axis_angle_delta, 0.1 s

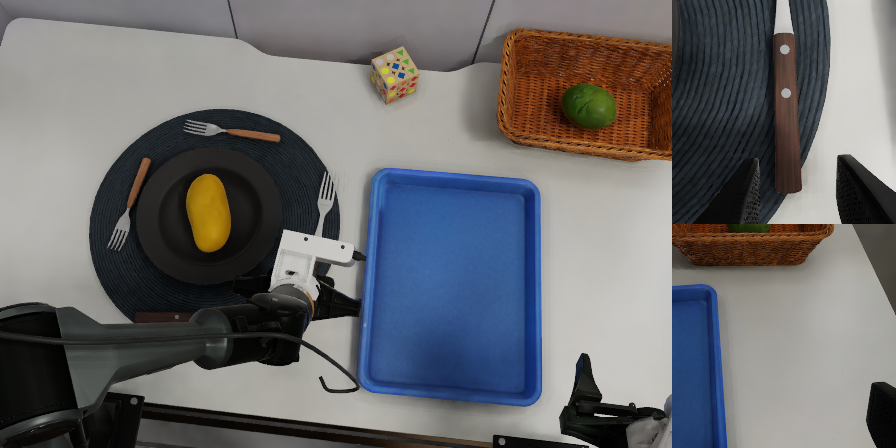R 112 -321 260, 84 -8 -54, -8 -100 2, 100. L 218 45 70, 44 -4 -90, -9 -100 0, 35. Camera 11 -20 956, 32 3 -95, 10 -99 0

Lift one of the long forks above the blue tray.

left position: 0.0 0.0 0.0; gripper: 3.4
